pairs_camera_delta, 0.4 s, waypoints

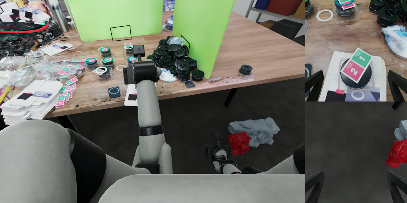R 356 257 873, 12 -9 99, 98 -13 -13, 89. L -52 -115 664, -8 -14 99, 99 -9 7, 89. Base. Camera 491, 0 -70 -72

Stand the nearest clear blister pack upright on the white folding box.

done
